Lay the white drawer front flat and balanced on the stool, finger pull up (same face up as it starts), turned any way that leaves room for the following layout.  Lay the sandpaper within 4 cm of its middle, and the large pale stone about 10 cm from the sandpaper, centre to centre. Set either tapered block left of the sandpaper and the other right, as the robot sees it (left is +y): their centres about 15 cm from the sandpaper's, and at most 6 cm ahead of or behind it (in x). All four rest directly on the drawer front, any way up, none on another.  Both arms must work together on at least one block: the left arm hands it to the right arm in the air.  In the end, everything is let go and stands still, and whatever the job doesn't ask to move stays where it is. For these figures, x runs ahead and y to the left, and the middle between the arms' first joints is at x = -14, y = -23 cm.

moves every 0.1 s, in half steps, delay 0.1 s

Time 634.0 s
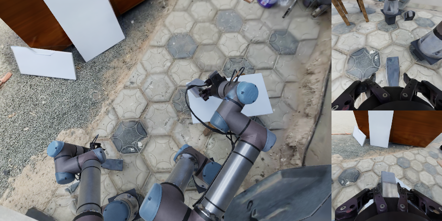C571 R553723359473585545574488567054 L409799279545589495490499401088

R689494545481502485490
R690496546481502485490
R690498546481502485490
R690498546479502484490
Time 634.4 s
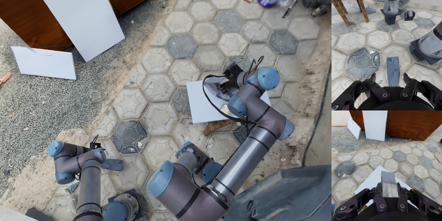C571 R575722364479590538573489567054 L409799279545589495490499401088

R690498546481502485490
R690500547481502485490
R690504547483502485490
R690508547483502485490
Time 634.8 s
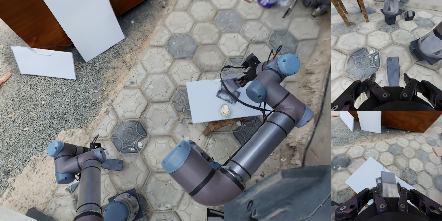C571 R598722370485594530573490568054 L409799279545589495490499401088

R676524543486502487490
R662540539488502488490
R625562529493502492490
R590580519496500494490
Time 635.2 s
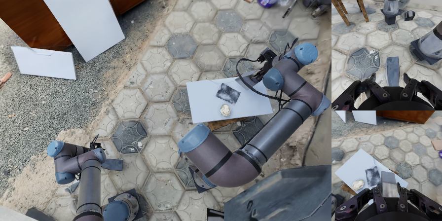C571 R618726375489596525573491568054 L409799279545589495490499401088

R556578512
R532574506
R519552502
R511534501
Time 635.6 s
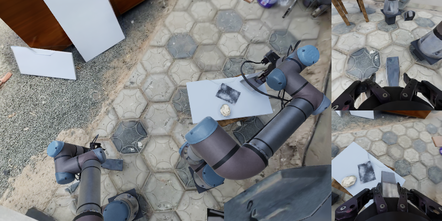C571 R624735377490597524573490568054 L409799279545589495490499401088

R507518499
R505510498
R505504498
R504502500
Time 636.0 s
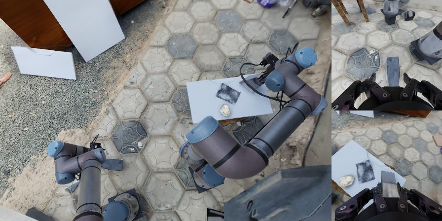C571 R624737377491597524573490568054 L409799279545589495490499401088

R504500500
hold
hold
hold
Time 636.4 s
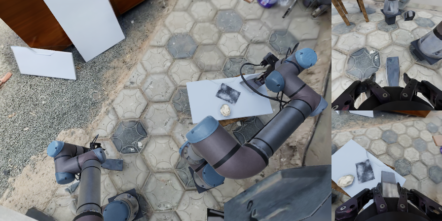C571 R625737377491597524573490568054 L409799279545589495490499401088

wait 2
R501500498
R502502496
R503502495
R503502495
R501502494
R501502494
R501502494
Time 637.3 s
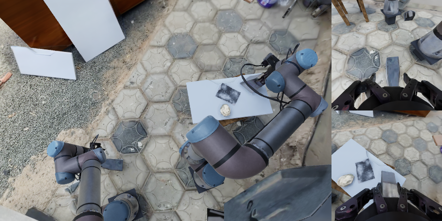C571 R625737376491597524573490568054 L409799279545589495490499401088

R501502494
R503502495
R503502495
R503504495
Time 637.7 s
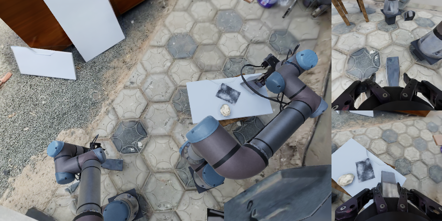C571 R626738375491597524573490568054 L409799279545589495490499401088

R503504495
R503504495
R500504496
R499504497
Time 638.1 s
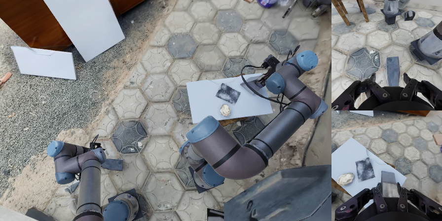C571 R626739375491597524573490568054 L409799279545589495490499401088

R499504497
R498504499
R498506499
R498506499
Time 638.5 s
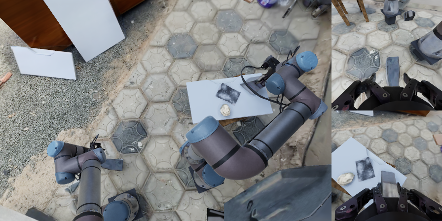C571 R626739374491597524573490568054 L409799279545589495490499401088

R500500500
hold
R500498500
hold
R498498499500500500534 L500516491
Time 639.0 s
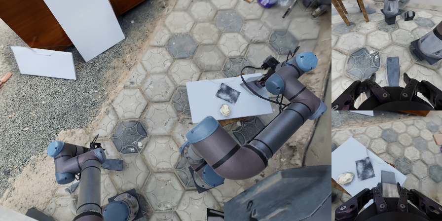C571 R626739374491597524573490568054 L409799279545589495490499401088

R498498499500500500534 L499532482
R500498500500500500534 L501564465499498497500
R500498500500500500534 L502588453
R500480496500500500531 L516606457
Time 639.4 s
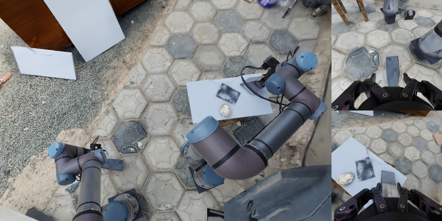C571 R626739374491597524573490568072 L409803276545589495490499401088

R502466490500500500515 L528614462497498497500
R506430483 L541612473
R510400474 L549608480
R515384472 L543590487
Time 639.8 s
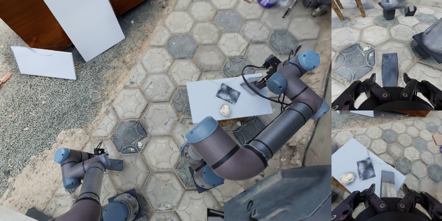C571 R627734373491597524573490568088 L412817272546589495491499400088

R520376472 L537574491
R535392481 L526548492
R548408491 L518530495
R569440508 L511514496500500500460
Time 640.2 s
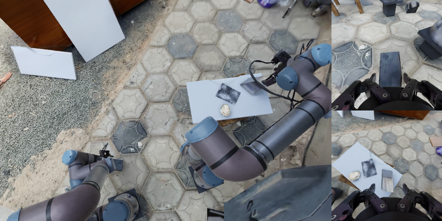C571 R630719370491597524573490568087 L416825271546588494491498400088

R587468522 L505504498500500500460
R616496540 L503498499500500500460
R640516555 L503494499
R652528563 L503492499500500500460
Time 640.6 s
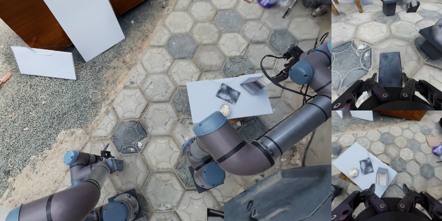C571 R641715373491597524573490568087 L417826271546588494491498400069

R656536567 L501490498500500500460
R634534557 L500492500500500500460
R612530549 L500494500500500500460
R575522532
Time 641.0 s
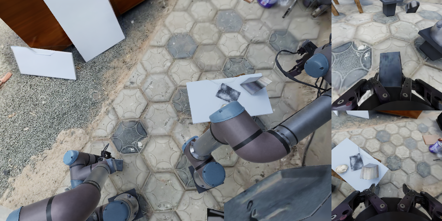C571 R659719381491597524573490568087 L417825271546588494491498400069

R546514519
R524510509
R513506506
R505504503
